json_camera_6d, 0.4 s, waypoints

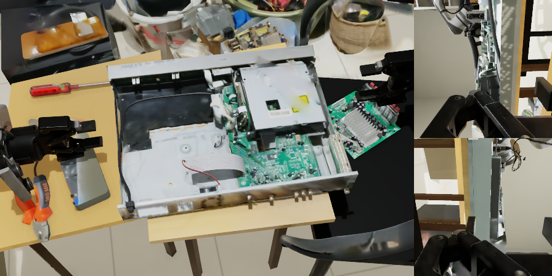R 307 -107 1011, -99 15 8, -14 -52 -84, 82. L -229 -7 1026, 99 -15 5, 3 49 87, 61. Camera 884, -4 -51 -86
{"right": {"position": [0.307, -0.107, 1.011], "rotation": [0.082, 0.843, -0.531, -0.144, -0.517, -0.844], "gripper": 0.082}, "left": {"position": [-0.229, -0.007, 1.026], "rotation": [0.153, 0.858, -0.491, 0.032, 0.492, 0.870], "gripper": 0.061}}

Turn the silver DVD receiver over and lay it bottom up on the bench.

{"right": {"position": [0.262, -0.088, 1.045], "rotation": [0.138, 0.841, -0.523, -0.049, -0.522, -0.852], "gripper": 0.082}, "left": {"position": [-0.181, -0.021, 1.038], "rotation": [0.143, 0.843, -0.518, 0.041, 0.518, 0.854], "gripper": 0.061}}
